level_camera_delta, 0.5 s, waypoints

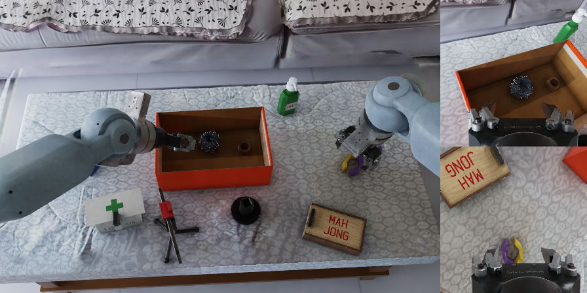R 323 861 496, 4 98 19, -67 -12 74, 71. L -90 845 538, 39 80 46, 90 -21 -39, 76. Camera 967, 0 85 52, 100 0 0

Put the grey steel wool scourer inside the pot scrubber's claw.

R581542569516487468501 L547551531505508525499
